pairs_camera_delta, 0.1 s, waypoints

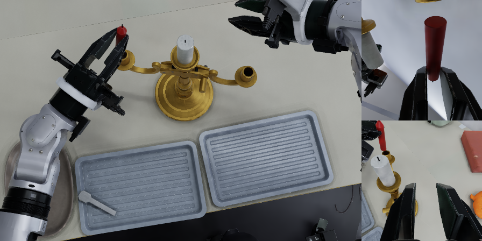R 80 -147 606, -80 -22 56, 40 -89 22, 22. L -89 -117 633, 60 -80 2, -80 -60 5, 13. Camera 822, 0 -23 -97

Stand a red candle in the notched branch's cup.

R: position x=+0 y=-1 z=+1 rotation rx=-0.2 ry=+0.2 rz=+0.2 grip=+1 | L: position x=+0 y=+0 z=+2 rotation rx=-0.8 ry=+0.2 rz=-0.7 grip=-13
